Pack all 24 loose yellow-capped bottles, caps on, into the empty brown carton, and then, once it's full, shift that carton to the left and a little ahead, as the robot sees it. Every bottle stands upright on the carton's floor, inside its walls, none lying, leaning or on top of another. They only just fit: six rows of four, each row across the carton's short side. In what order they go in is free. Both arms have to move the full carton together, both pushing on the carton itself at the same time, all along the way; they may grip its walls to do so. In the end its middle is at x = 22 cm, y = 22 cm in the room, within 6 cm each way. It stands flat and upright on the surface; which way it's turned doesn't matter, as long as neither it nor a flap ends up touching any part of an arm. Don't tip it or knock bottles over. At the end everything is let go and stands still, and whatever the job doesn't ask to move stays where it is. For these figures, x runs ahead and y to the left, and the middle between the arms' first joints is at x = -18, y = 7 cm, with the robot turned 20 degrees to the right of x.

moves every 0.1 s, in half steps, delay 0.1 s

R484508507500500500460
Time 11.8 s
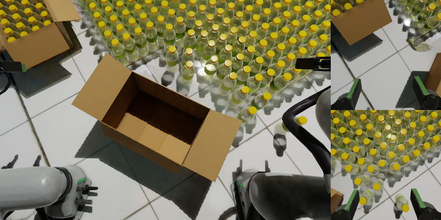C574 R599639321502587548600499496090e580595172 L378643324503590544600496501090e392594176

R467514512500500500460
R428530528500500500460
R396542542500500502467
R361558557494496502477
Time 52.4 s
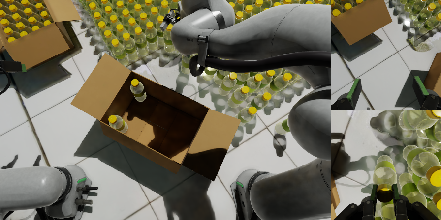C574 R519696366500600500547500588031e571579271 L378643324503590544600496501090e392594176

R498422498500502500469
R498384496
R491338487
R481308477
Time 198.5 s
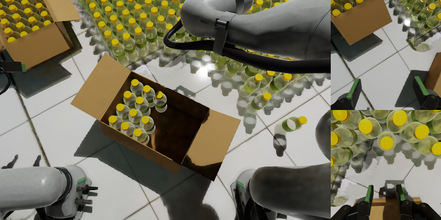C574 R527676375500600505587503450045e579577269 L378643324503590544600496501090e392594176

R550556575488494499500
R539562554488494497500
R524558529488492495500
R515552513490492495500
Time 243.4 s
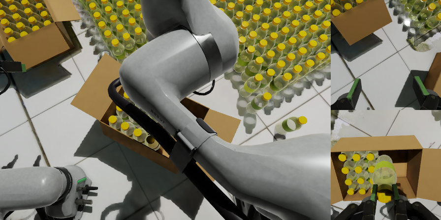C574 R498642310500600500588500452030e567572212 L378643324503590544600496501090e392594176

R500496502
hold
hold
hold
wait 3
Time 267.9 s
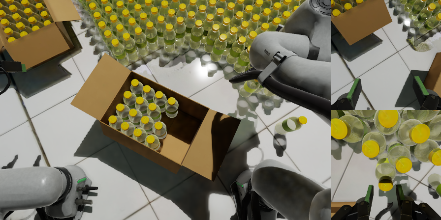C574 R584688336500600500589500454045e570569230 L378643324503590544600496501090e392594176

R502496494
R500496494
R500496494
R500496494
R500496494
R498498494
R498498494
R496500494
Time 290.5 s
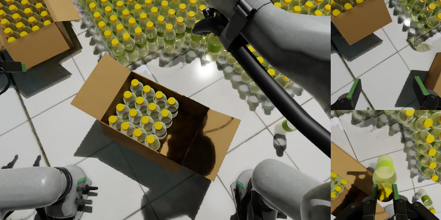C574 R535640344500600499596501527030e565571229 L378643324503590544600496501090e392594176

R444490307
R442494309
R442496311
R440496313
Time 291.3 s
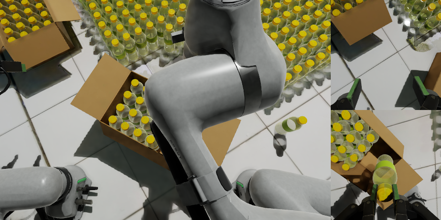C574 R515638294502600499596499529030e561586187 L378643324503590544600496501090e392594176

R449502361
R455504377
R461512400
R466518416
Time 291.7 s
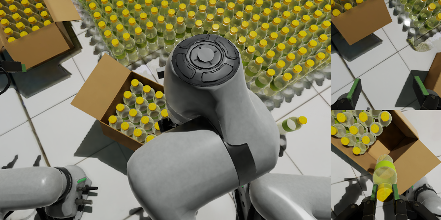C574 R508638274501600501596499529030e566595174 L378643324503590544600496501090e392594176

R475522441
R480524459
R487518473
R489512481
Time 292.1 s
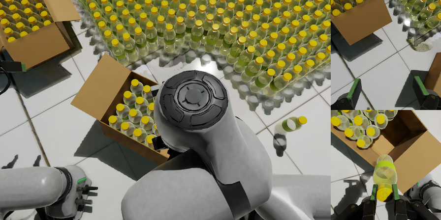C574 R505641266501600502596499528030e569599169 L378643324503590544600496501090e392594176

R489506485
R489504485
R487502485
R487502485
R487502485
R489502487
R489502487
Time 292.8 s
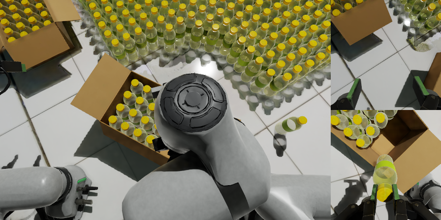C574 R505642266501600501596499528030e569600169 L378643324503590544600496501090e392594176

R491502487
R493500490
R493500490
R493500490
R493500490
R493500490
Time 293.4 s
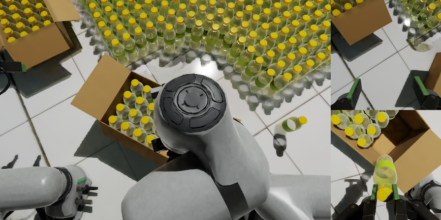C574 R505642265500600501596500528030e569600169 L378643324503590544600496501090e392594176

R494500492
R496498498
R498496502
R498494504
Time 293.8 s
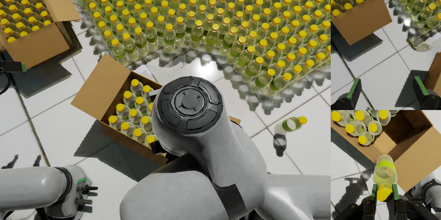C574 R504642264500600500596500529030e568600169 L378643324503590544600496501090e392594176

R498494504
R498494502
R498494502
R498494502
R498494504
R498494504
R498496504
R498496502
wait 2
R496512502
R494528500
R496556500502502498490
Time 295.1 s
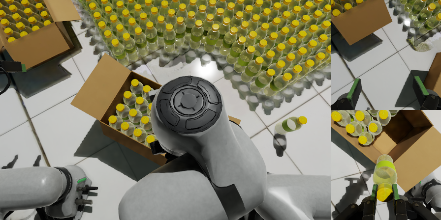C574 R503643263501600499596500529030e568601168 L378643324503590544600496501090e392594176

R500580502
R504596500
R508602498506504502490
R510604493506502502490
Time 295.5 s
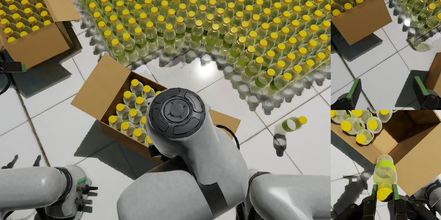C574 R503653262502600498596498528030e567603167 L378643324503590544600496501090e392594176

R511604491506500504490
R508604492506500504490
R506604496
R504604496
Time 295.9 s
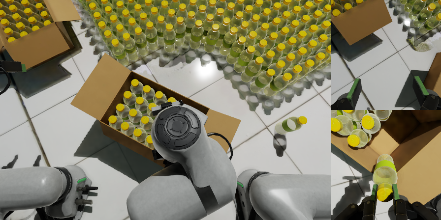C574 R504667262502600499596498527030e568607164 L378643324503590544600496501090e392594176

R504604496
R504598496
R504590496
R504574496502494502490
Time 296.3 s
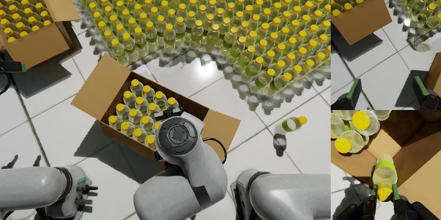C574 R504683261502600500597498525030e568609162 L378643324503590544600496501090e392594176

R502562498500494502490
R502548498500494504490
R502540498500494504490
R502534498500494504490
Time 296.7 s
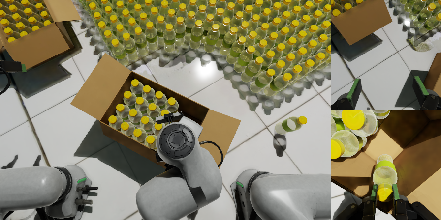C574 R504691261502600500597498524030e568610162 L378643324503590544600496501090e392594176

R502530498500492504490
R502524498500492504490
R502518498500492502490
R502512498500494502490
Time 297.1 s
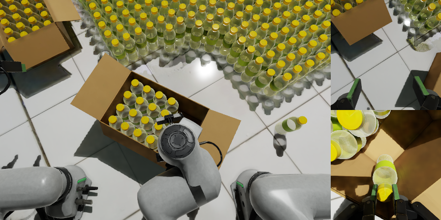C574 R504693261502600500597498525030e567610162 L378643324503590544600496501090e392594176

R502510498500494502490
R502510498500494502490
R502510498500494502490
R502510498500494502490
R502510498500494502490
R502510498500494502490
R502508498500494502490
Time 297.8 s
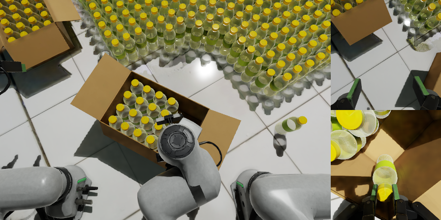C574 R504694261502600500597498525030e568609163 L378643324503590544600496501090e392594176

R502506498
hold
R502502496
R504502496
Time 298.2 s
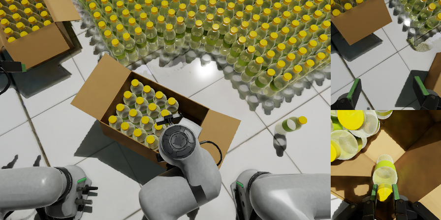C574 R504694262501600500596499527030e568608163 L378643324503590544600496501090e392594176

R504500496500498500514
R504500496498500500509
R504480496498500500509
R502462494
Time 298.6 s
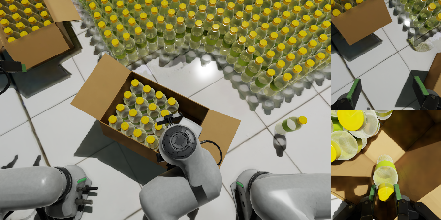C574 R504694262501600501596499527037e569608163 L378643324503590544600496501090e392594176

R502420498
R506384504
R517390557
R528410610
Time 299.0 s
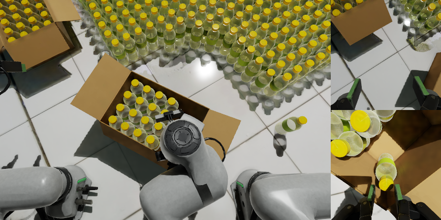C574 R503684263499600501596501528039e569605165 L378643324503590544600496501090e392594176

R540450654498502494500
R542476683494502494500
R540490694494502496500
R536494696492500496500
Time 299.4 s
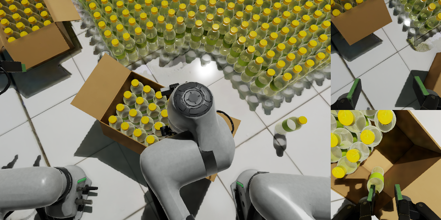C574 R509676284499600503596500527039e559598174 L378643324503590544600496501090e392594176

R530498692492498496500
R524496692494498496500
R522496691494498498500
R522494693494498500500
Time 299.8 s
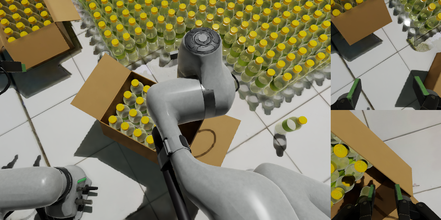C574 R516676316501600502596498526039e547584202 L378643324503590544600496501090e392594176

R522492695494498500500
R521490697496498502500
R516490679496498504500
R510484641496500506500
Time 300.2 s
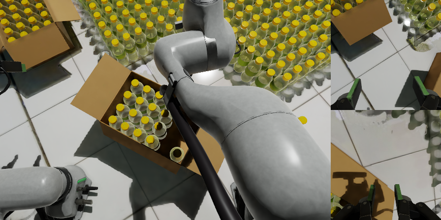C574 R521678344503600501596497528039e548577230 L378643324503590544600496501090e392594176

R509478631e502512620
R509480601e478524579
R522494619498502494500
R531510640497500490500
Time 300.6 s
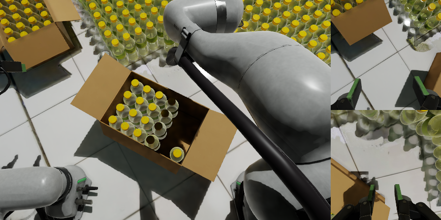C574 R521674362495600502596504528039e550578249 L378643324503590544600496501090e392594176

R540526658495500488500
R547542665495500486500
R542558648493500484500
R533566632491498485500
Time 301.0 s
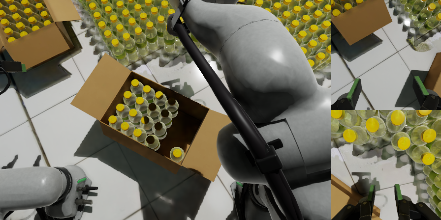C574 R525674381495600504596504527039e544585262 L378643324503590544600496501090e392594176

R524572603491498485500
R520574581491498487500
R515566553491498489500
R512558531490500493500
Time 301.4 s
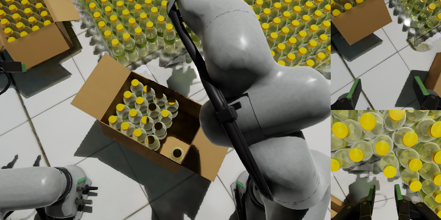C574 R528681396498600504596501527039e539597275 L378643324503590544600496501090e392594176

R511542515492500496500
R512528505492500496500e489534523
R512520501492500496500e491526518
R514518501492500496500
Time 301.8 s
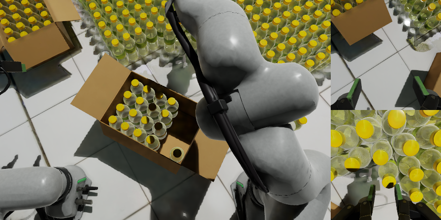C574 R527685399499600503596500527039e538601279 L378643324503590544600496501090e392594176

R518518499492500496500
R518518499492500496500
R520520497492500494500
R520520497492500494500
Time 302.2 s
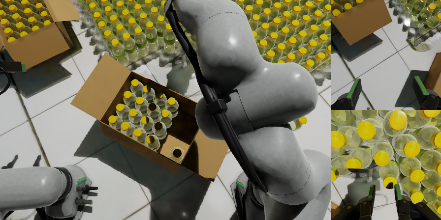C574 R527685400498600503596501528039e537602279 L378643324503590544600496501090e392594176

R520520497492500494500
R520520497492500494500
R520520497492500494500
R520520497492502494500
R516518499492502496500
R512512503
R508506502
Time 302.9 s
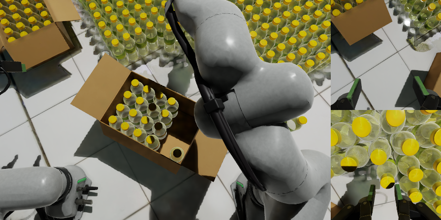C574 R528687399500600501596499528039e537603280 L378643324503590544600496501090e392594176

R506504502
R506502502
R506504500
R506504500
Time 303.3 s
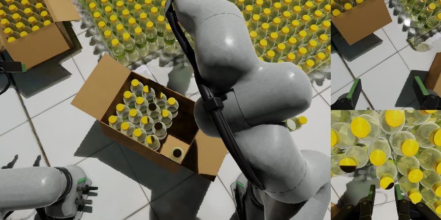C574 R529687399500600500596499528039e537603281 L378643324503590544600496501090e392594176

R506504500
R506504500
R506504500
R506504500
R506506500
R506504500
R504504502
hold
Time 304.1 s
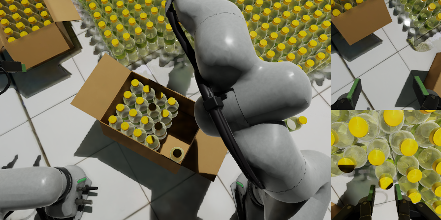C574 R529687399501600500596499527039e537604281 L378643324503590544600496501090e392594176

hold
R500512500500500500507
R502526500500500500507
R504538500500500500505
R504548500
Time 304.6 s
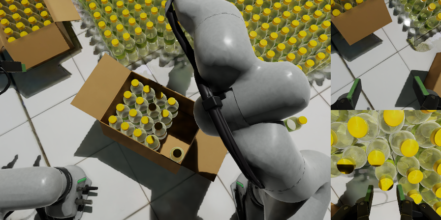C574 R529689399501600499596500527046e537605281 L378643324503590544600496501090e392594176

R504546502
R502540502
R500526504
R500516504
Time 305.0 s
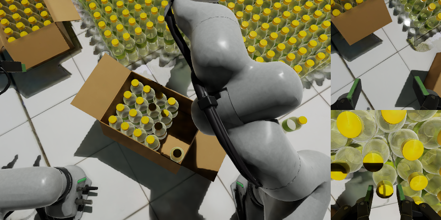C574 R530695399502600498596499527046e535607283 L378643324503590544600496501090e392594176

R498508504
R498506504
R498506502
R498506502
R498506502
R498506502
R498506502
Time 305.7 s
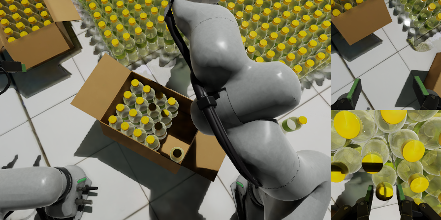C574 R530695399502600498596498527046e535608283 L378643324503590544600496501090e392594176

R498504500
R498502496
R496496496
R496494496
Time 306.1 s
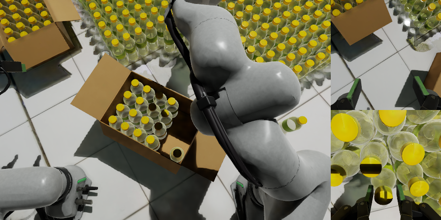C574 R530697400502600500596498527046e535608283 L378643324503590544600496501090e392594176

R496492496
R496494496
R496494496
R498494496
R498496496
R500498496
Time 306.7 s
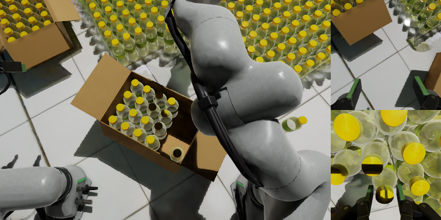C574 R530696400501600500596499527046e535607282 L378643324503590544600496501090e392594176

hold
hold
hold
hold
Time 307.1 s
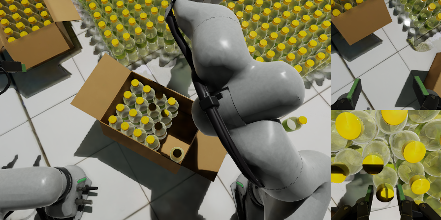C574 R530696399500600500596500527046e536606282 L378643324503590544600496501090e392594176

R502500500500500498460
R502500500500500498460
R502498500500500498460
R502498500500500498466
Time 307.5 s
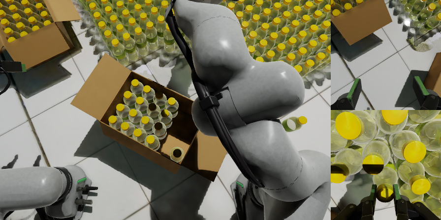C574 R530696399500600500596500527030e536606282 L378643324503590544600496501090e392594176

R502482500500500498470
R502464500500500498470
R502426500500500498470
R502390498
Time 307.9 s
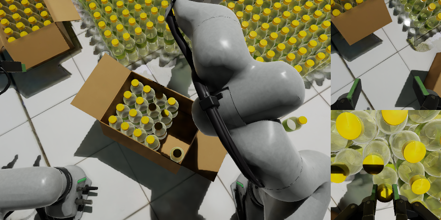C574 R529695399500600500596500527030e536605282 L378643324503590544600496501090e392594176

R503344486
R501312474
R497300450
R494300428498504496490e515434437
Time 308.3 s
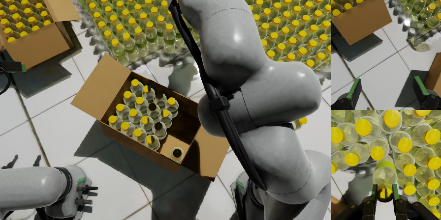C574 R530676399499600501596501529030e539600279 L378643324503590544600496501090e392594176

R492320395498504496490e513424409
R489340371496506494490
R488376341496506494490
R487404325496508496490
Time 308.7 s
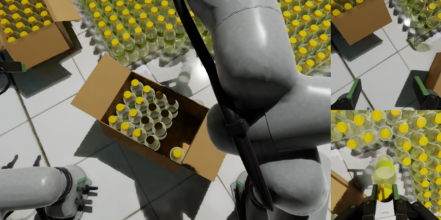C574 R528647384501600502595499530030e543587264 L378643324503590544600496501090e392594176

R494442359496506500490
R493466371496506502490
R499486402498506502490
R499486398500508500490
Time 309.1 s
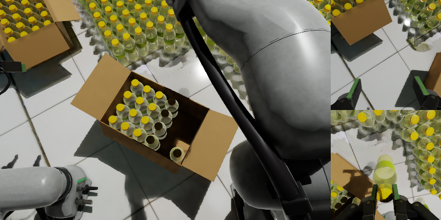C574 R526640363501600499595499531030e549577247 L378643324503590544600496501090e392594176

R499484414502508500490
R494480388504508498490
R493476361506508496490
R491470335510508495490
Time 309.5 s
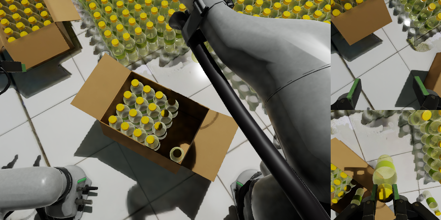C574 R525643346498600494595504530030e552575232 L378643324503590544600496501090e392594176

R492462317512506493490
R496456318515504491490
R499456324516504493490e461586292
R502460344516504495490e480586315
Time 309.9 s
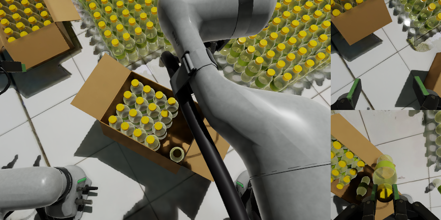C574 R522643321500600493596502529030e548580211 L378643324503590544600496501090e392594176

R502466360516504497490
R502472384514504499490
R501478402512506501490
R500480430512506501490
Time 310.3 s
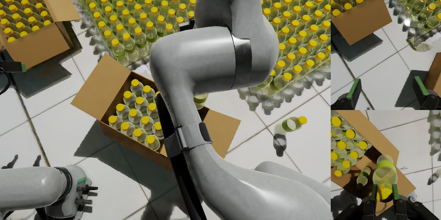C574 R522644303502600496595499530030e548588193 L378643324503590544600496501090e392594176

R499482450510506503490
R498476468510506503490
R495470480508506504490
R495464486508506504490
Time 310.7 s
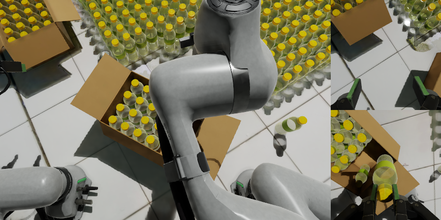C574 R522647299503600497596498529030e548592187 L378643324503590544600496501090e392594176

R493460488508504504490
R491458489508504504490
R491458489508504504490
R491458489508504504490
R491458489508504504490
R491458487508504504490
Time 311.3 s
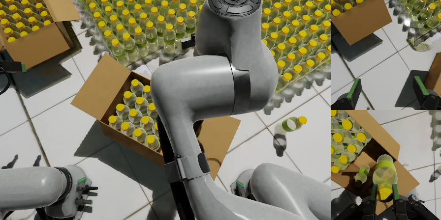C574 R523647299502600497596499529030e548592186 L378643324503590544600496501090e392594176

R491462487506502502490
R491472487
R492480492
R492484494
